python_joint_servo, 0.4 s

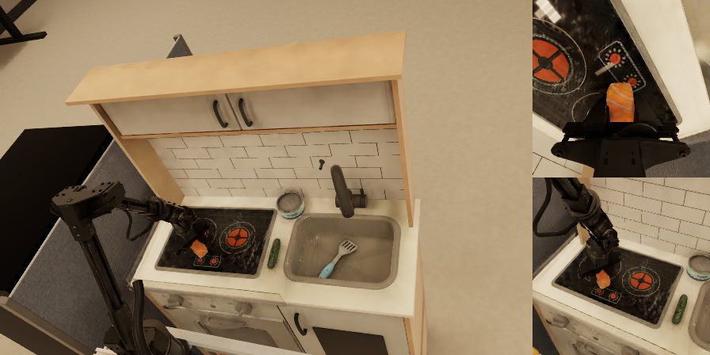R joints 11 23 36 29 24 -76, 279 87 103, 11 20 -97, -88 48 0, 31. Camera -162 -514 916, 57 42 -70, 32 -90 -29
arm.servo_j([0.199, 0.405, 0.622, 0.499, 0.422, -1.335])
arm.gripper.move(0.031)

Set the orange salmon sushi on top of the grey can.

arm.servo_j([0.195, 0.352, 0.612, 0.442, 0.482, -1.282])
arm.gripper.move(0.017)
